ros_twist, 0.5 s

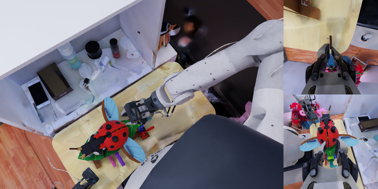R 312 -12 248, 15 85 -50, 98 -17 0, 27. L 192 289 31, 7 -32 -95, -97 -23 1, 3. Camera 131 39 1150, 25 -17 -95, -57 -82 0

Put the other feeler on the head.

right_twist: {linear: {x: 0.000, y: 0.000, z: 0.000}, angular: {x: 0.00, y: 0.00, z: 0.00}}
right_gripper: {position: 0.028}
left_twist: {linear: {x: 0.059, y: -0.006, z: 0.200}, angular: {x: 0.51, y: 0.15, z: 0.13}}
left_gripper: {position: 0.000}
